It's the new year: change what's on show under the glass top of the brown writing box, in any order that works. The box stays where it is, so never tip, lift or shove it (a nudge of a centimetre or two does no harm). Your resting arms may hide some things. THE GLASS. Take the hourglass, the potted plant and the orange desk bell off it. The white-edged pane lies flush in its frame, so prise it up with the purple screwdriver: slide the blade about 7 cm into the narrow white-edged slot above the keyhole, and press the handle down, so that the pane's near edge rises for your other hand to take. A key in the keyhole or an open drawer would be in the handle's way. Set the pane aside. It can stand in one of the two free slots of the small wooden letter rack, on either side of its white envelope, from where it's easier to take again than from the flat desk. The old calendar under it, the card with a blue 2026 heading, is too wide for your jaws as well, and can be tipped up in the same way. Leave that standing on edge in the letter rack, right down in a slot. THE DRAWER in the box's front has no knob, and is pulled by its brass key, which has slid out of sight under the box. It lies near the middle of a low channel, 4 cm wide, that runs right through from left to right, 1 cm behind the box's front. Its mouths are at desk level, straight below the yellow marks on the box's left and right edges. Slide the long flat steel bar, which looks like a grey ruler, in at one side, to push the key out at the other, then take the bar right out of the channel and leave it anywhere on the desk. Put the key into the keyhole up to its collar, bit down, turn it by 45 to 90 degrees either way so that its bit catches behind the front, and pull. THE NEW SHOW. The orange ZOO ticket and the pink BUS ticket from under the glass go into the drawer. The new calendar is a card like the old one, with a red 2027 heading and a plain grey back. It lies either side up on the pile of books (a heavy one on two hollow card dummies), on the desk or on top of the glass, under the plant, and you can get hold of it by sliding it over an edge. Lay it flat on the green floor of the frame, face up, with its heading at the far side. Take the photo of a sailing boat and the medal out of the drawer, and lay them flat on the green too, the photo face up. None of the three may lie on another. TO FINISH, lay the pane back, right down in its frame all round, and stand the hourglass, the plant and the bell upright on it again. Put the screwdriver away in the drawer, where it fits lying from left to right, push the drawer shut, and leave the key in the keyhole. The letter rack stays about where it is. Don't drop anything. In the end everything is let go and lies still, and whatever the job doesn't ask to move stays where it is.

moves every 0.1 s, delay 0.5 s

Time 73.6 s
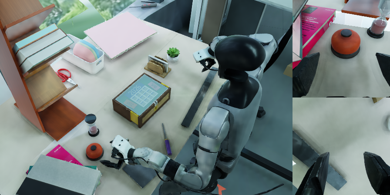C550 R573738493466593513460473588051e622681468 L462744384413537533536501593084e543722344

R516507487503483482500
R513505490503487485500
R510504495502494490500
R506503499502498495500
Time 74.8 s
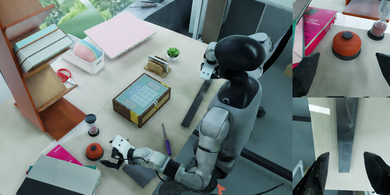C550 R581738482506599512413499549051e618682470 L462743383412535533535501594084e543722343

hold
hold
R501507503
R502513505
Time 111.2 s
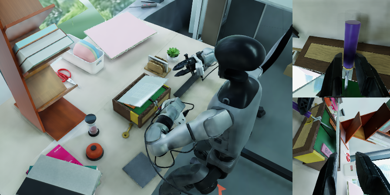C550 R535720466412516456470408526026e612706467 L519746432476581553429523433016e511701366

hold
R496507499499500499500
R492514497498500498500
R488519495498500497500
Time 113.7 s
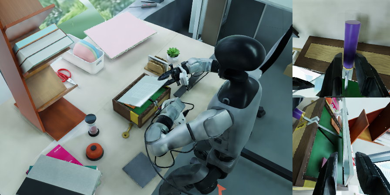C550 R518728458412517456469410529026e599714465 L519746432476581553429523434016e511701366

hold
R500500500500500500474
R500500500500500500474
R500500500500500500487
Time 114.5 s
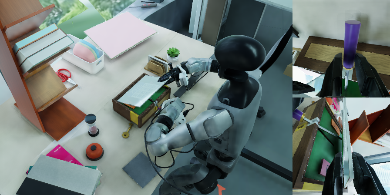C550 R518728458412517456468410529004e599714465 L519746432476581553429523434016e511701366

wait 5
R501492500
R501483500
R502474503498502499497
R503468506495505501497 L502502500
R505468515488510502497 L502502500
R506471522484514503497 L502502499
R507475526482516502497 L501503499
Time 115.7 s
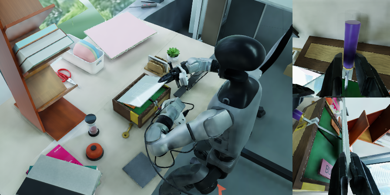C550 R518727458412518456467410528004e599714465 L519746432476581553429523434016e511701366

R508476527483517502497 L501502498
R508476525483517502497 L501502498
R507476526484518502497 L502502498
R506476526484518502497 L502502498
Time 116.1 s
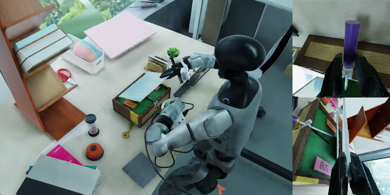C550 R521722460410520461465413536004e603711466 L519746433476581554429523433016e511701366

R506477526484518502497e510500496 L501502498
R507479526484518502497e508501496 L501502499
R507480526485518502497 L501502499
R507481525486518501497 L501502498
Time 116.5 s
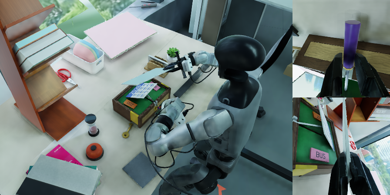C550 R525719468405518476471424558004e610710466 L519746433476581554429523433016e511701366

R507481524486518500497 L502502499
R507483523486518500497 L501502499
R507484523486518500497 L501502499
R507484523486518500497 L502502499
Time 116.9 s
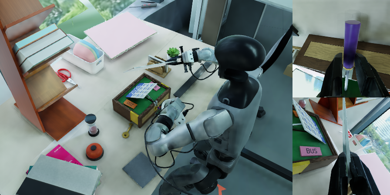C550 R528715475402517493484438577004e613710465 L519746433476580554429524433016e511701366

R507483523487518500497 L501502499
R507484523487519500497 L501502499
R507486523487519499497 L502502499
R507487522486518499497 L501502499
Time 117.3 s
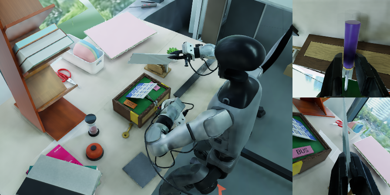C550 R530712481403521510499455589004e614709465 L519746433476580554429524433016e511701366

R507488522486518498497 L502502499
R508489522486519498497 L501502499
R508490522486519498497 L501502499
R509492522486519498497 L501502499
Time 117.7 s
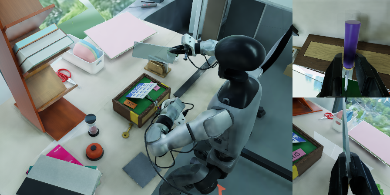C550 R532709487407528526517471594004e611708467 L519746433476580554429524433016e511701366

R509493522485518498497 L501502499
R508494519487516498497e478489505 L502502499
R508495516489513498497e490486506 L502502499
R505496509494508499497 L502501499
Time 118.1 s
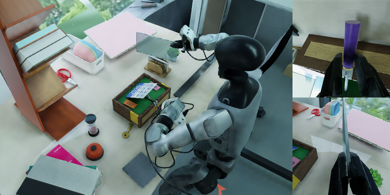C550 R533706492415537538536487592004e603707469 L519746433476580554429524433016e511701366

R500494503497503501497 L502502499
R499493501 L502502499
R499493502 L501502499
R499493502 L501501499
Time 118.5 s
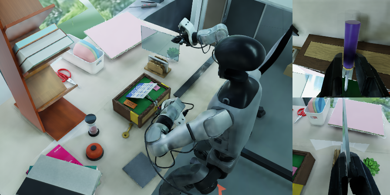C550 R536704498427548548555501583004e593705471 L519746433476580554429524433016e511701366

R499492502 L501501499
R500493502 L501502499
R500496502 L501502499
R500498501 L501501499
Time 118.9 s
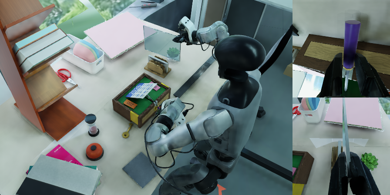C550 R536704498428551548557504582004e592704471 L519746433476580554430524433016e511701366

L502501499
L501501499
L501501499
R500509500
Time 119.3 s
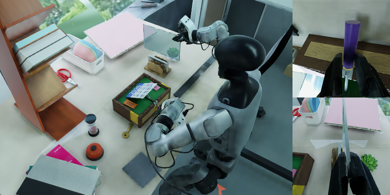C550 R536703499428549549557504582004e592704471 L519746433476580554430524433016e511701366

R500517500
R500524500
R499525500501500500497e523510495
R498522500502500502497e524509495
R497521500503500503497
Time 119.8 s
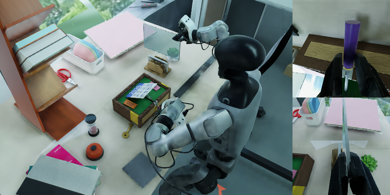C550 R535703499427549548557504582004e593704471 L519746433476580554430524433016e511701366

R496519499501499504497
R498518501502500504497
R501517503500500504497
R501514504498500505497
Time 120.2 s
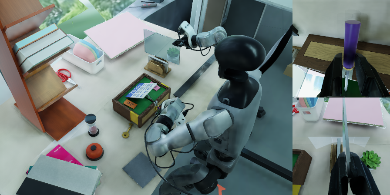C550 R536712499429550549558503581004e598708469 L519746433476580554430524433016e511701366

R501507504498500504497
R502507504497501503497
R503508504497501503497
R503509504496501503497
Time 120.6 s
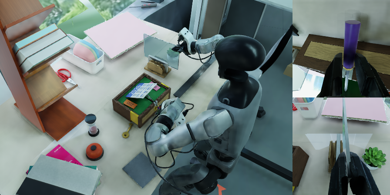C550 R536720499426547549557505582004e603711467 L519746433476580554430524433016e511701366

R503508504497500504497
R503507504497500504497
R503508504497500504497
R502505503497500503497
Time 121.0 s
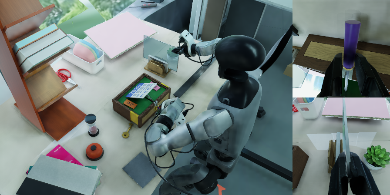C550 R536722500425545547557510581004e605713465 L519746433476580554430524433016e511701366

R502503502
R502501501
R502501500
hold
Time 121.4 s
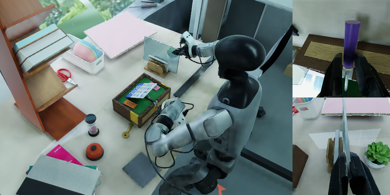C550 R537725501423544546557515581004e607714464 L519746433476580554430524433016e511701366

hold
hold
hold
hold
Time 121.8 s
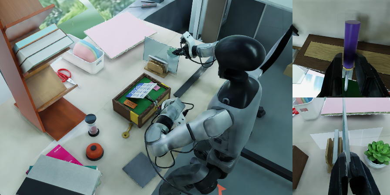C550 R537725502422544545557517581004e607714464 L519746433476580554430524433016e511701366

hold
R500500500500500500523
R500500500500500500523
R501503500500501499516
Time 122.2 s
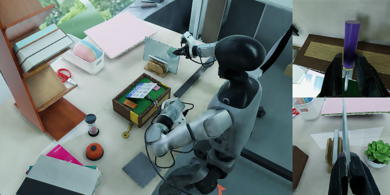C550 R537725502422544545556518581004e607714464 L519746433476580554430524433016e511701366

R501504499
R501504500
R501504500
R501503500
R501502500
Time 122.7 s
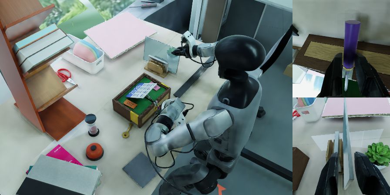C550 R537724502421542545556518581024e607714464 L519746433476580554430524433016e511701366

R500502500
hold
hold
R507496495499499499500
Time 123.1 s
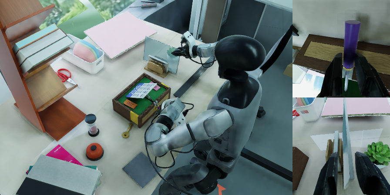C550 R537725502422542546557517581025e607714464 L519746433476580554430524433016e511701366

R514492491
R520487487498499499500
R521484486499499499500
R518484478503495500500
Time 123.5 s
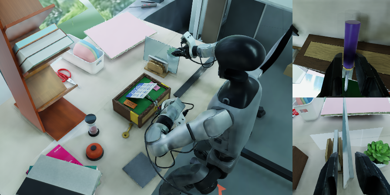C550 R537725502422543546557517580025e608714463 L519746433476580554430524433016e511701366

R514486470507490500500
R503489461514483502500
R494491455519477504500
R488493458523475505500
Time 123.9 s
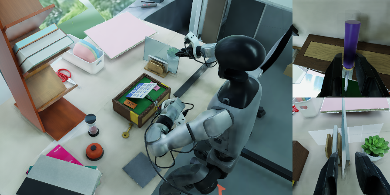C550 R542724499424546545557517580025e611714462 L519746433476580554430524433016e511701366

R484495460524474505500
R482496467525475505500
R482497470525475505500
R481499475524474505500
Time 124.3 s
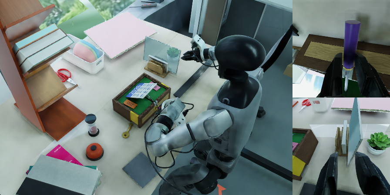C550 R547721487417542537543507590025e619713459 L519746433476580554430524433016e511701366

R481501478524475504500
R480501481524475504500
R480502482524475504500
R480503484523475504500
